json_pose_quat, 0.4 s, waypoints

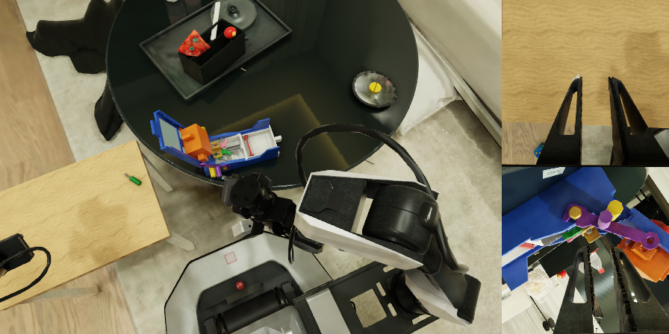R 369 -76 92, 79 25 -56, 10 85 52, 15. L 389 357 153, 58 4 -81, 6 -100 0, 21. Camera 157 -33 742, 31 -13 -94, -39 -92 0
{"right": {"position": [0.369, -0.076, 0.092], "rotation": [0.414, 0.164, 0.868, 0.222], "gripper": 0.015}, "left": {"position": [0.389, 0.357, 0.153], "rotation": [0.010, -0.951, -0.031, -0.307], "gripper": 0.021}}

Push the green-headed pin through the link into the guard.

{"right": {"position": [0.371, -0.073, 0.101], "rotation": [0.398, 0.184, 0.864, 0.246], "gripper": 0.055}, "left": {"position": [0.392, 0.344, 0.147], "rotation": [0.019, -0.948, -0.043, -0.315], "gripper": 0.031}}
